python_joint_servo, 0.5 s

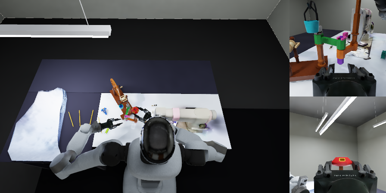R joints -54 49 -32 119 29 19 -1, 336 124 340, 42 86 29, 90 -44 0, 54. L joints 102 -27 -30 -90 -45 -24 54, 342 258 102, 40 -87 -30, -91 -42 -1, 37. Camera -170 42 1427, 50 1 -87, 1 -100 0
right.servo_j([-0.935, 0.852, -0.562, 2.072, 0.508, 0.334, -0.014])
right.gripper.move(0.054)
left.servo_j([1.775, -0.469, -0.516, -1.565, -0.779, -0.425, 0.939])
left.gripper.move(0.037)

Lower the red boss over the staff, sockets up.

right.servo_j([-0.946, 0.864, -0.573, 2.026, 0.491, 0.375, -0.028])
right.gripper.move(0.013)
